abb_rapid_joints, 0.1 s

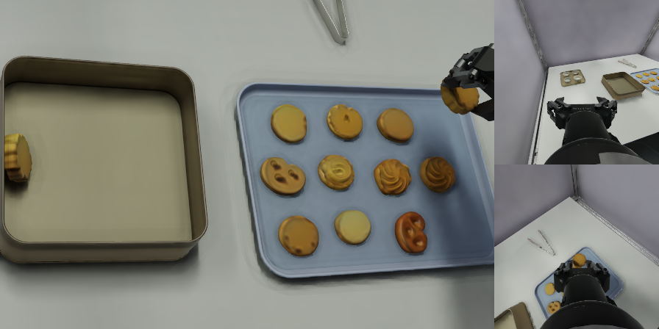R joints -24 30 -33 112 129 0 77, 479 -323 101, 40 -19 -90, -63 -77 -11, 41. L joints 129 -72 -75 -135 -27 30 30, 299 362 173, 79 -17 -59, -23 -97 -3, 102. Camera 152 197 702, 35 -37 -86, -14 -93 34
T_ROB_R: MoveAbsJ [-23.5,29.7,-32.7,111.7,128.6,-0.1,76.9], vmax, fine, tool0;
T_ROB_R: g_MoveTo 41.3;
T_ROB_L: MoveAbsJ [129.1,-72.4,-75.1,-135.1,-27.1,30.1,29.8], vmax, fine, tool0;
T_ROB_L: g_MoveTo 101.8;

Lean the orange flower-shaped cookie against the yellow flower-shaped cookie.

T_ROB_R: MoveAbsJ [-23.5,30.1,-32.3,111.7,129.9,0.3,77.0], vmax, fine, tool0;
T_ROB_R: g_MoveTo 38.6;
